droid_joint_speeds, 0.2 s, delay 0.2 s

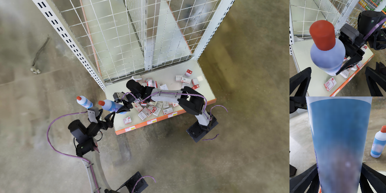R joints 30 123 84 11 -48 -8, 415 78 181, 13 94 -31, 95 -21 -22, 58. L joints -6 94 70 -16 54 5, 401 132 258, 36 -85 -38, -72 -51 46, 89. Camera 145 73 1075, 23 -18 -95, -62 -79 0

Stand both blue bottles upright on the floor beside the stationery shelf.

[0.00, 0.00, 0.00, 0.00, 0.00, 0.00, 0.80, -0.09, 0.07, 0.03, 0.12, -0.09, -0.10, 0.00]
